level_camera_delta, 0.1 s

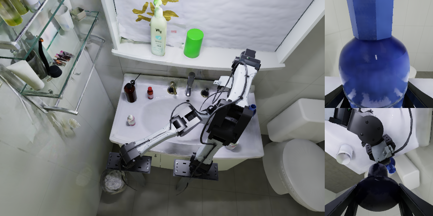R 366 720 459, 32 95 4, 46 -20 86, 56. L 503 935 471, 100 1 -8, -8 -3 -100, 63. Camera 1031, 1 88 48, 100 -2 0

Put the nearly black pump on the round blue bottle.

R500500500500500500463 L435443490510532480459
